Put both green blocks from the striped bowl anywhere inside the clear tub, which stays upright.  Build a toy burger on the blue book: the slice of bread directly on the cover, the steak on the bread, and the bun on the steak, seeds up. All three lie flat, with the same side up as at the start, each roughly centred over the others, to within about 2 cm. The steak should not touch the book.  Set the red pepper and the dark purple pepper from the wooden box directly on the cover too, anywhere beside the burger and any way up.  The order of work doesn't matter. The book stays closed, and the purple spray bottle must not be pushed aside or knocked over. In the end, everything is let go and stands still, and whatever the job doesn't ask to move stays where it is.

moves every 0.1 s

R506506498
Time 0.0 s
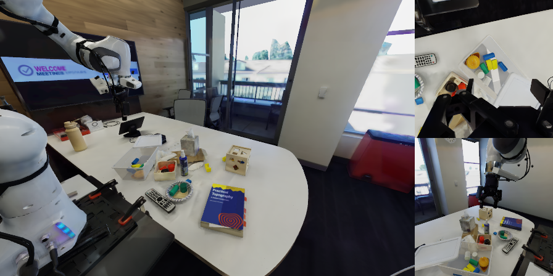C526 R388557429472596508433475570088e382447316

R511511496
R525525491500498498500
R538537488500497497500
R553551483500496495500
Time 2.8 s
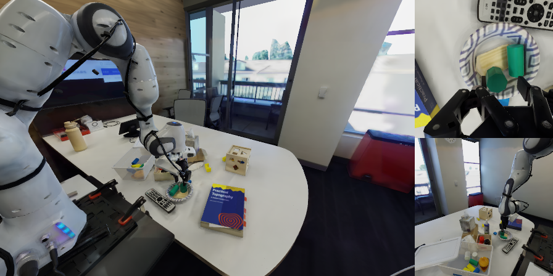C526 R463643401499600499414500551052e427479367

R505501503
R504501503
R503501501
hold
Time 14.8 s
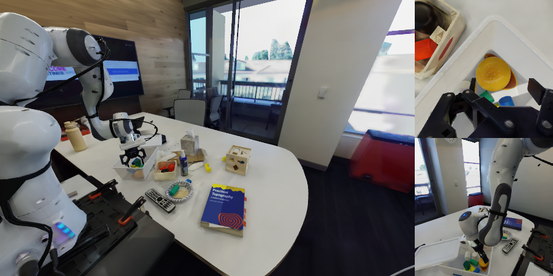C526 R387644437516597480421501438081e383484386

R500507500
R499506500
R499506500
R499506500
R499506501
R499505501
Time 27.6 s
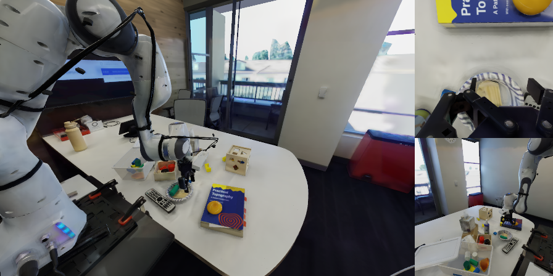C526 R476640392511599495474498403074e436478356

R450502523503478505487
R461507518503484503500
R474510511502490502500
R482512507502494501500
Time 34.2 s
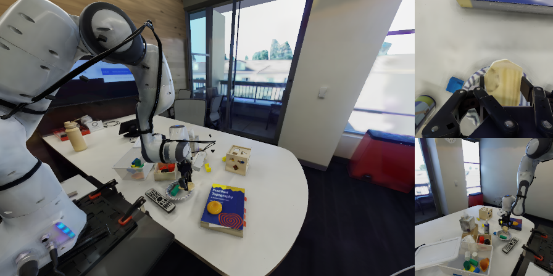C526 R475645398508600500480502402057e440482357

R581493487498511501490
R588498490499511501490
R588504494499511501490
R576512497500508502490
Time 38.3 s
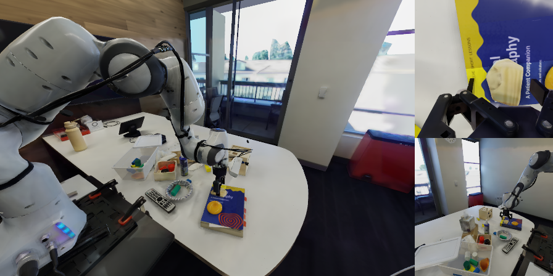C526 R519647393507600497463500407086e456497343

R477454502500503500500
R467452503500504500500
R454459505500505500500
R445466506499507500500
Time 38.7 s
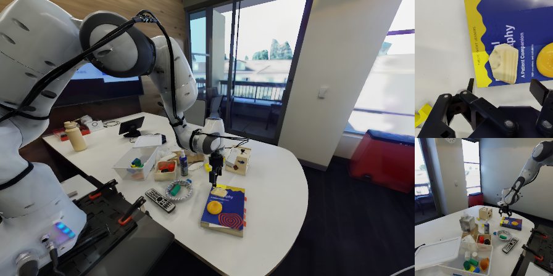C526 R512635397507600498461501408086e451487343

R432474511499509500500
R422479515499510499500
R412481521500512499500
R407481523500513498500
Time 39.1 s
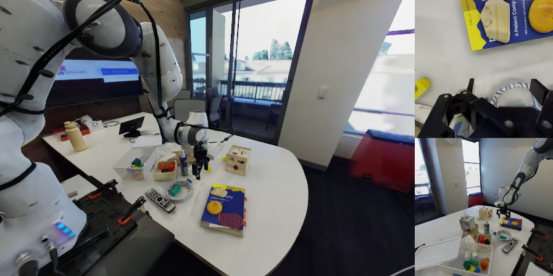C526 R491630403505600495454498411086e441478347

R406480523500514497500
R407478522501515496500
R408477522501516496500
R410477522501517496500
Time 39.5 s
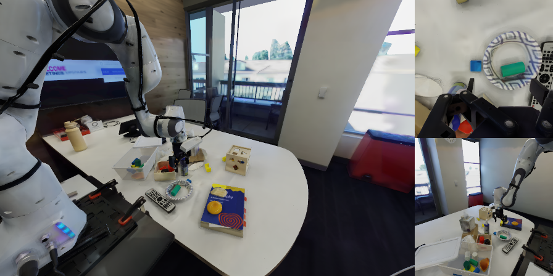C526 R462626413505600493444497417086e429470354

R411478522502517496500
R412479523502517496500
R412479523502517496500
R412479523501517497500
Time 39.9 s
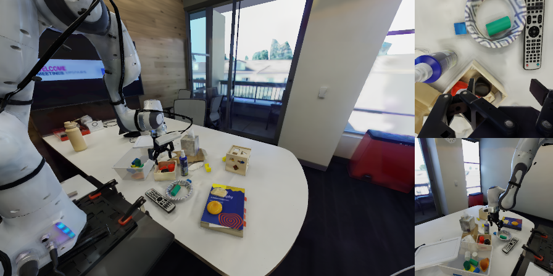C526 R435622422506600493432499426086e415465359

R412479523501517497500
R412480523500516497500
R420482522500515497500
R428485520500514497500
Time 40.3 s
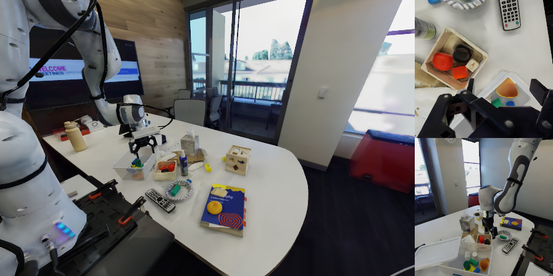C526 R407617429506599491423499436086e404462361

R441492519501512497500
R451498519501510498500
R460509518501509498500
R465519517500509498500
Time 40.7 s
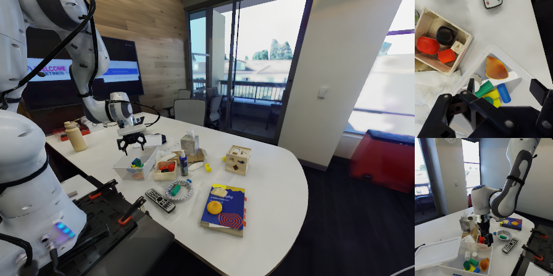C526 R391615433507599492419501442086e397463364

R472533516500508499500
R478544515500507499500
R488557513500507498500
R495566514501506498500
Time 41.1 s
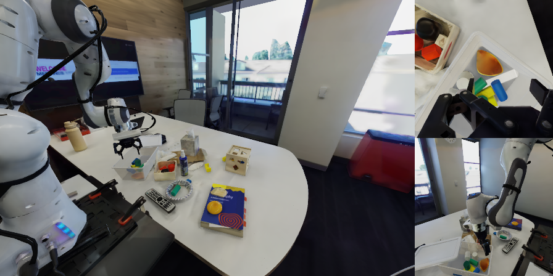C526 R384625435506599489415499447086e396469372

R499565513502505498500
R501561512503503498500
R502548512503502498500
R502536512503501498500
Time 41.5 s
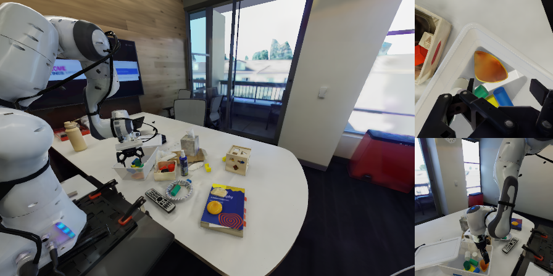C526 R383640435506599487414499449086e395479382

R502524512504501498500
R503517511504501498500
R503511509504501498500
R502508508503500498500
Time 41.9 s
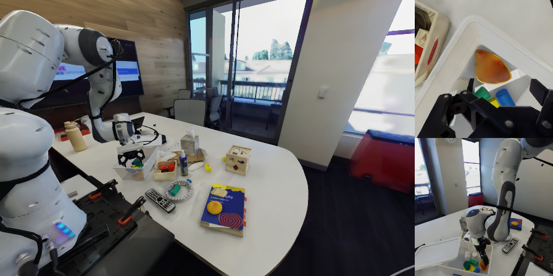C526 R383644436506599488414499450086e395483384

R502506507503500498500
R502506507503500498500
R502506506503500498500
R502506505503500498500
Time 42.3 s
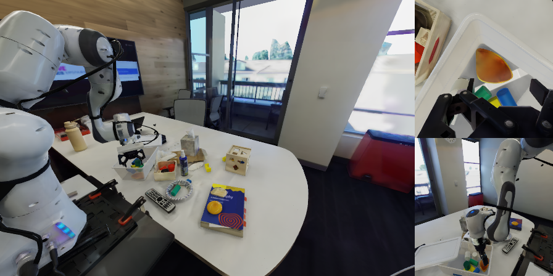C526 R384644437507599489414500449086e395483385

R501506505503501498500
R500505503
R500503502
hold
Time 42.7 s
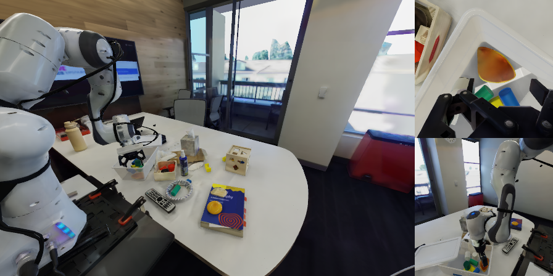C526 R384646438508599490413502450086e394484385

hold
R501498500
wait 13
R500507499
R500515498
R501527498500501501500
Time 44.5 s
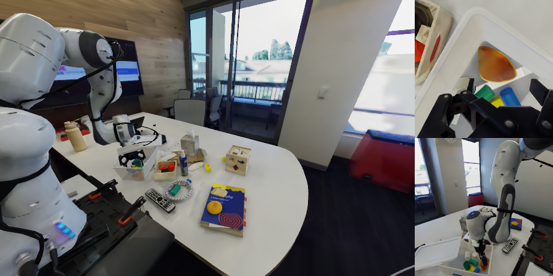C526 R384646438508599491413502450086e394485386

R501538498
R500539500
R499536503
R499530507
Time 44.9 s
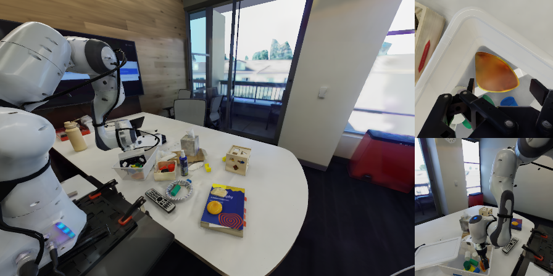C526 R384654436506599490413501451086e394490389

R499524508
R499522507
R499520507
R500519506
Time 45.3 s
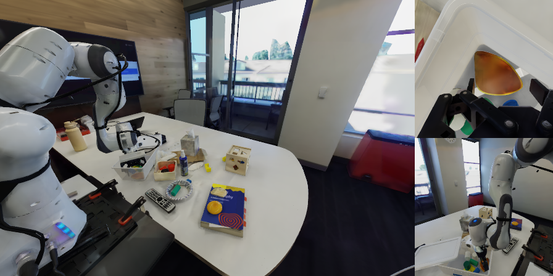C526 R384657436506599490413501451086e394493390

R500518506
R500516506
R500514505
R500512505
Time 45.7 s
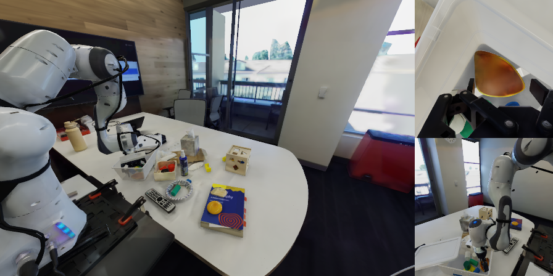C526 R384659436506599490413501451086e393495391

R500511505
R500510505
R500510505
R499509504
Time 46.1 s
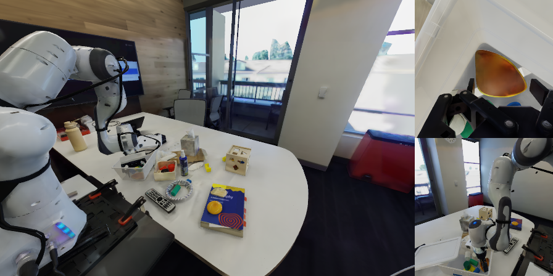C526 R384660437507599491413501451086e393495392

R499507503
R500504502
hold
hold
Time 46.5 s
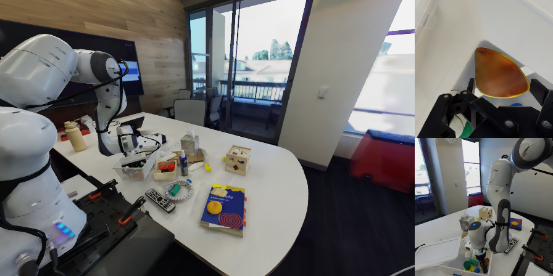C526 R384662438507599491413502451086e392497393

R501498500
R500498499
R500498499
R500498499
R500498499
R500498499
R500498499
R500498499
R500498499
R500498499
R500498499
R500498499
R500498498
R500498498
R500499498
R499499497
R499499497
R500499498
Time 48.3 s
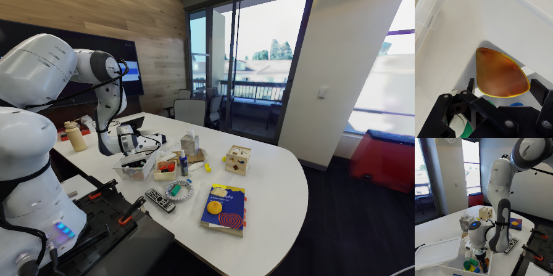C526 R384662438507599491413502451086e392497393

hold
hold
hold
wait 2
R499501500500500501460
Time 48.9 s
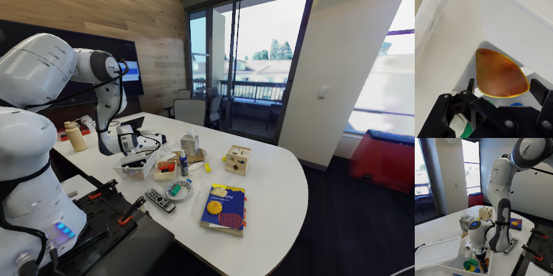C526 R384661438507599491413502451085e392497392

R499501500500500501460
R500501500500500501460
R500501500500500500460
R500501500500499500460
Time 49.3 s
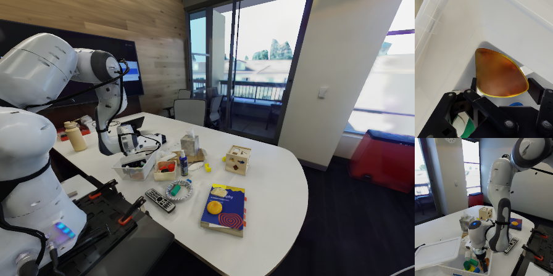C526 R384661438507599491412501452078e393497392

R499501500500499500460
hold
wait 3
R500496501
R500491500
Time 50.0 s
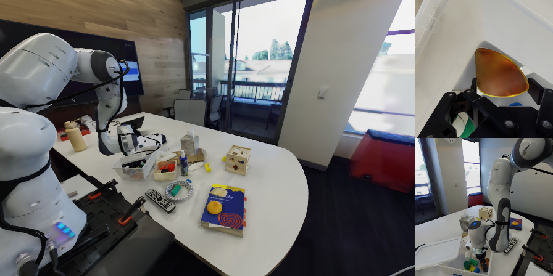C526 R384661438507599491413501451078e393496392

R500483500
R500475500
R501459499
R502447498
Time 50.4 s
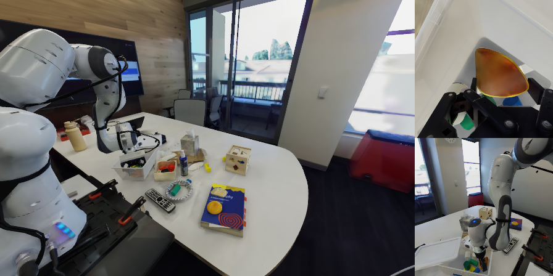C526 R383656439506600493413502450078e393492390

R503429496
R504417494
R505416491
R507420488
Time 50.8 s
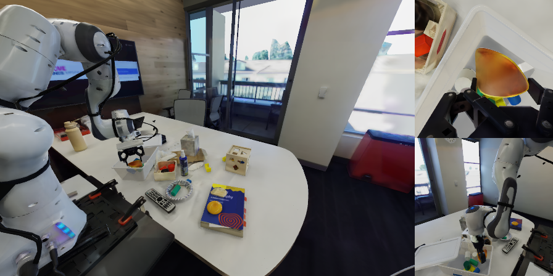C526 R383636440507600493414502450078e395478381

R516439483
R525457480
R542479475498502500490
R554494473498502501490
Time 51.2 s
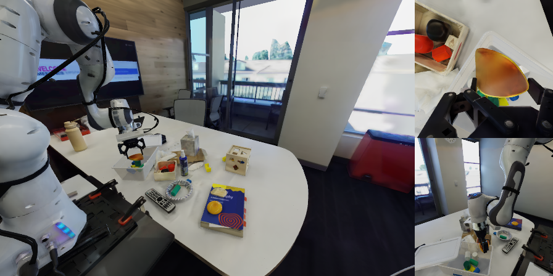C526 R391624436508599493414503449078e398468371

R570504469498502501490
R580509470
R587511470
R589511471
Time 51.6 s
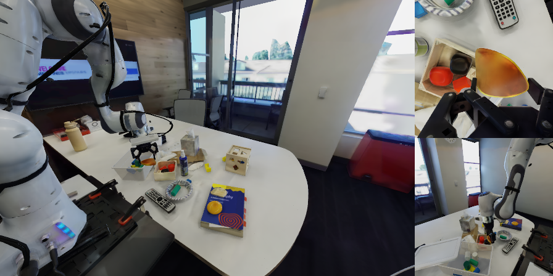C526 R411627428507599490413501451078e405468368

R589512472
R588513473
R588516474
R589517475
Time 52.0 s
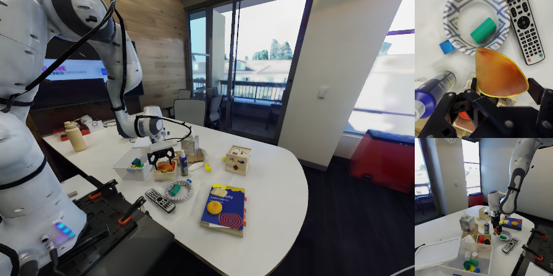C526 R441630416507599490413501451078e417469363

R591519478
R593520480
R594521481
R595521481
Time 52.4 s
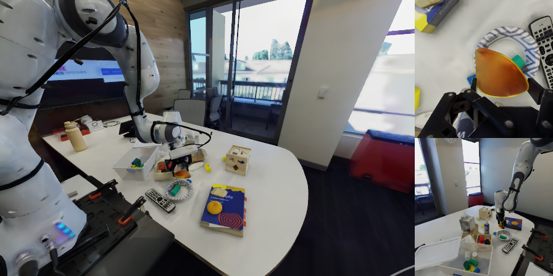C526 R467633406506599491413501451078e429474359

R596522481
R597523480
R593522481
R588522482
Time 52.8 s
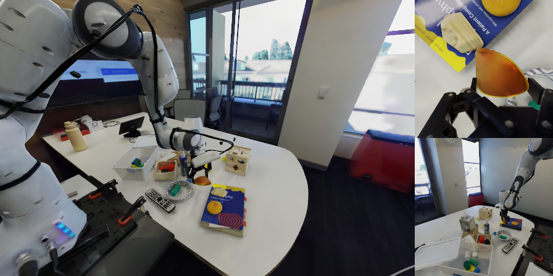C526 R494637397508599492414503450078e441481354

R573524488
R559527493
R539528500500502503490
R525528505500502503490
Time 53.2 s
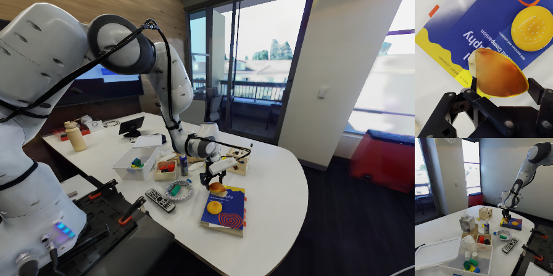C526 R511642391509599491414503450078e449489350

R514525508500502502490
R509522508
R506518507
R506514506
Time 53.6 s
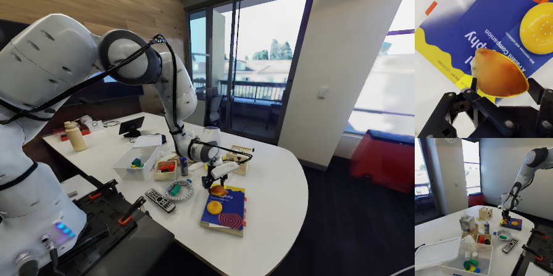C526 R512648392508599491414502450078e451494351

R506510506
R506507506
R506505506
R506505506
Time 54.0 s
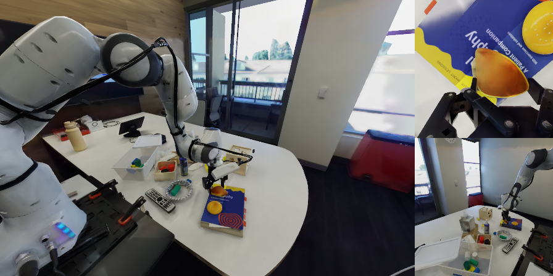C526 R513649392507599491413502450078e452495351

R505505505
R502504503
R500503502
R499503500
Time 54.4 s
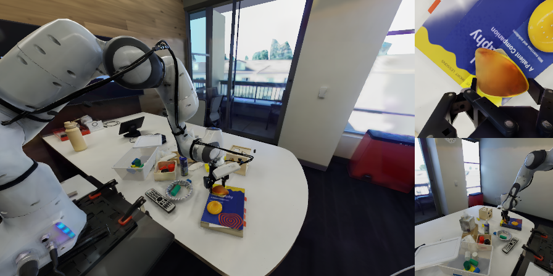C526 R514649394507599492413502451078e452496352

R499503499
R499503498
R498503498
R498503498
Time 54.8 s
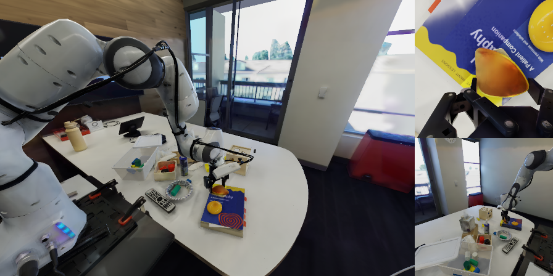C526 R514649394507599491413502451078e452497352

R498503498500500501514
R498503498500500501510
R498503498500500501510
R499502498500500500505
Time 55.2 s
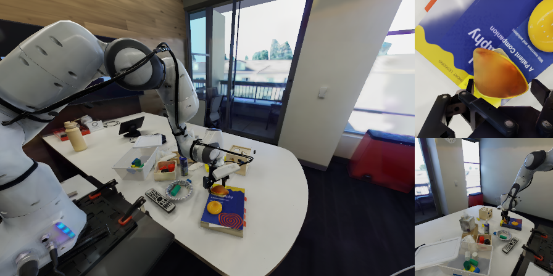C526 R513651393506599491413501451088e452497352

hold
R502496500
R503495500
R502495500
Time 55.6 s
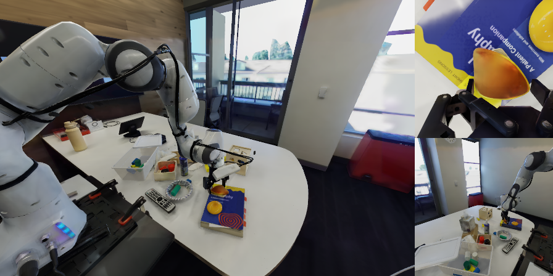C526 R514651394506599491413501451088e453498352

R501496499
R500496499
R499496499
R499490498
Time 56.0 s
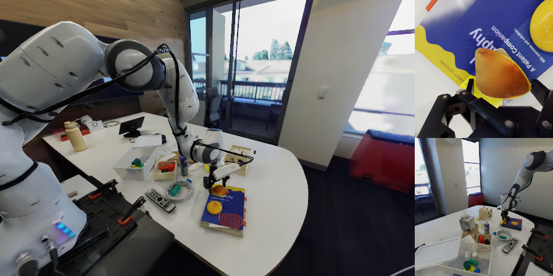C526 R514650394507599491413501451088e452497352

R498483497
R496474489501500501500
R492468481502500503500
R487467464503500505500
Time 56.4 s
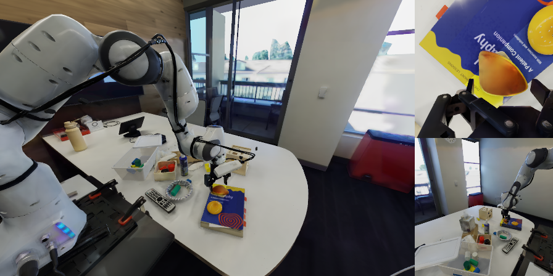C526 R516645392507599492413503451088e452493349

R483469450505500506500
R479476440506500507500
R477481437506500507500
R478491448506499505500
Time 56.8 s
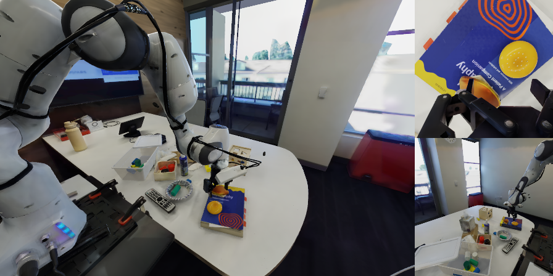C526 R514639375502600496413500452088e451485338

R480498460505499504500
R483505479504499502500
R486508492503500501500
R489508501
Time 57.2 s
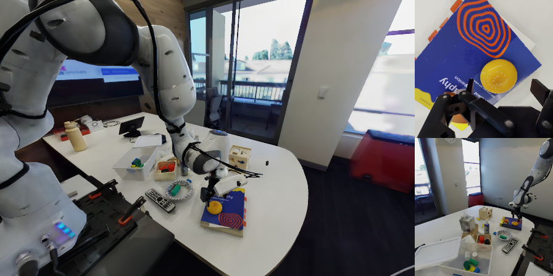C526 R510640365500600498413499451088e452483331

R492508504
R495506504
R497505504
R498505504
R498505504
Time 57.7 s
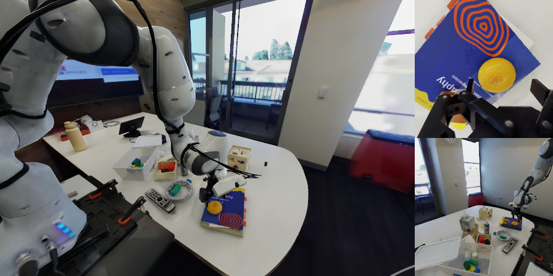C526 R509640366500600498413499451088e452483331

R498505504
R497505503
R498503502
R499502502
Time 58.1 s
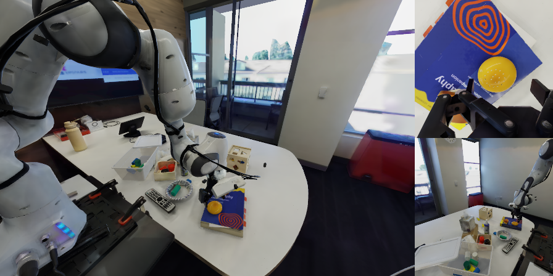C526 R509641366500600499413499451088e452484331

hold
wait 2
R501506501
R502513501
R502517501
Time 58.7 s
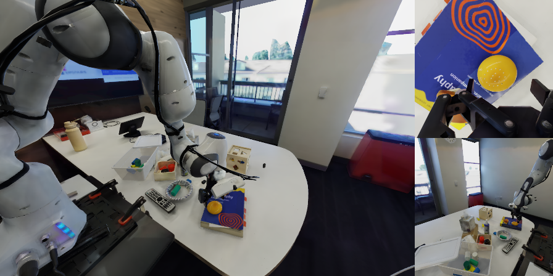C526 R508642367499600500413499451088e453484331

R504519500
R506518499
R507516499
R508514499
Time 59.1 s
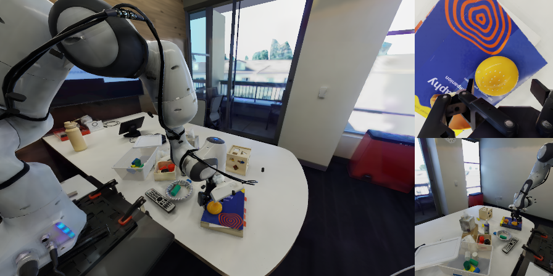C526 R507647367499600500413499451088e455488332

R508513500
R507512500
R507511500
R507508499
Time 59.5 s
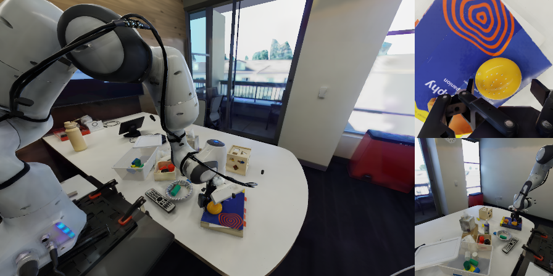C526 R508650367499600500413499451088e456490333

R507506499
R507504499
R507503499
R506503499
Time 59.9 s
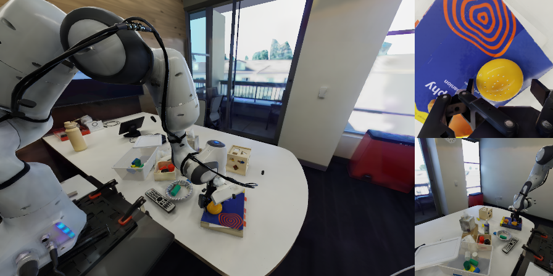C526 R508650367499600500413499451088e456491333

R505503499
R503502499500499500460
R502501499500500500460
R501500499500500500460
